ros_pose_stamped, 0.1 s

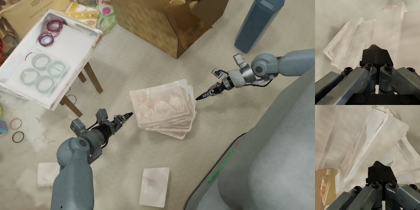R 273 -178 149, 42 77 -47, 16 -58 -80, 0. L 432 69 183, 2 -82 -58, -16 -57 80, 0. Camera 159 215 1064, 23 -26 -94, -75 -66 0
right_pose: {position: {x: 0.2729, y: -0.1781, z: 0.1486}, orientation: {x: -0.858, y: 0.030, z: -0.231, w: 0.458}}
right_gripper: {position: 0.0000}
left_pose: {position: {x: 0.4319, y: 0.0693, z: 0.1829}, orientation: {x: 0.886, y: -0.069, z: 0.047, w: 0.457}}
left_gripper: {position: 0.0000}

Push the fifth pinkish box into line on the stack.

right_pose: {position: {x: 0.2758, y: -0.1743, z: 0.1488}, orientation: {x: -0.857, y: 0.029, z: -0.232, w: 0.459}}
left_pose: {position: {x: 0.4210, y: 0.0549, z: 0.1833}, orientation: {x: 0.885, y: -0.070, z: 0.046, w: 0.458}}
